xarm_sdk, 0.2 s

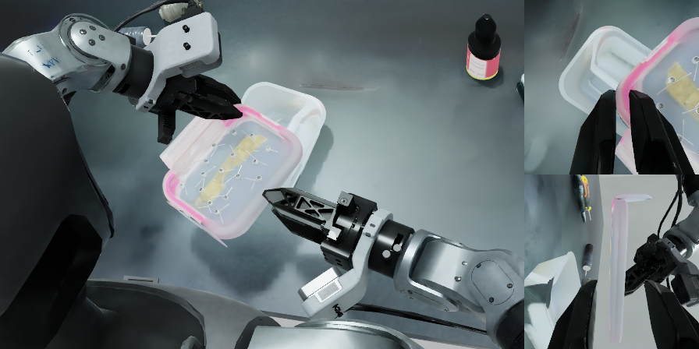R 178 -39 116, 33 94 -4, 10 0 99, 32. L 284 26 111, 7 -63 -77, -97 -23 10, 10. Camera -17 -195 715, 34 27 -90, 14 -96 -23
right.set_servo_cartesian([177.8, -39.3, 116.0, 92.2, -5.4, 160.7])
right.set_gripper_position(338)
left.set_servo_cartesian([283.7, 26.4, 110.8, 172.9, -39.2, -72.3])
left.set_gripper_position(99)

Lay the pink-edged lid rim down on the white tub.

right.set_servo_cartesian([181.1, -32.6, 115.0, 92.3, -5.5, 160.5])
right.set_gripper_position(328)
left.set_gripper_position(0)
